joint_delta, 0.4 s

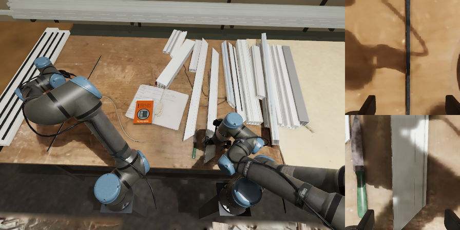R joints -44 -61 -150 -56 95 54, 254 -206 83, 0 8 -100, -14 -99 -8, 88. L joints -44 -126 -79 -65 92 54, 580 730 79, 0 0 -100, -14 -99 0, 87. Camera -153 30 1058, 54 0 -84, 2 -100 1

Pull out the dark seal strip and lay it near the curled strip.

R501570603331500501499 L500540562400500500501
